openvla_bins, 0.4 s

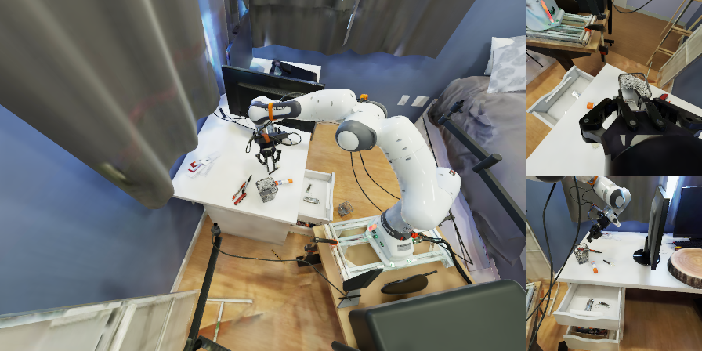R 40 -35 1069, 18 96 21, -96 22 -19, 30. Camera 1046, 0 -55 -84

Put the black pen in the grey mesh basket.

98 106 137 157 162 169 86
